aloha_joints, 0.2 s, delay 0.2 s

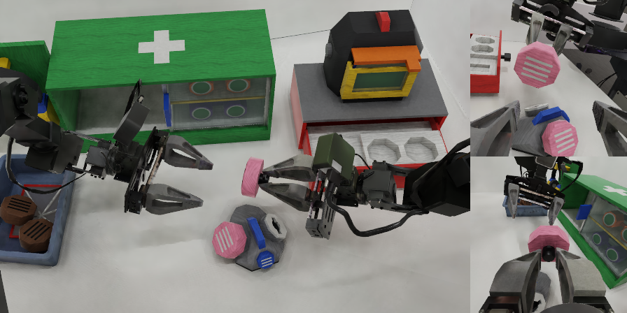R joints 22 15 57 -52 -57 6, 291 -21 159, 36 87 -34, 93 -33 14, 17. L joints -1 35 28 -75 89 144, 297 83 151, -27 -95 -14, -95 25 18, 69. Camera -104 59 826, 55 -4 -83, -7 -100 0
[-0.011, 0.615, 0.493, -1.301, 1.554, 2.516, 0.99, 0.375, 0.265, 0.988, -0.907, -0.994, 0.108, 0.25]

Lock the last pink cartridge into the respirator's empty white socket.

[-0.011, 0.615, 0.493, -1.301, 1.554, 2.516, 1.00, 0.398, 0.485, 0.886, -0.987, -1.237, 0.380, 0.00]
